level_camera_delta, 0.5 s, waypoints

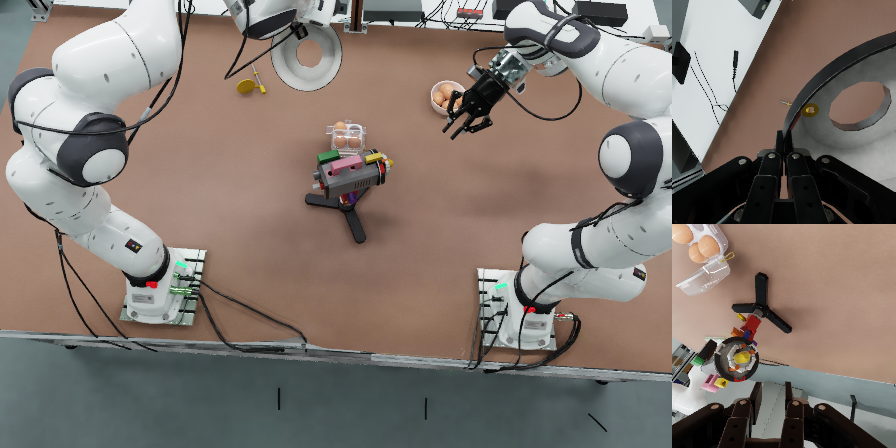R 314 990 644, -60 61 -52, 79 36 -50, 27. L -109 837 869, -14 83 54, 47 54 -70, 3. Camera 1276, 1 93 36, 100 -1 0

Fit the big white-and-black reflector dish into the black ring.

R443495460555444492501 L500500500500500500497
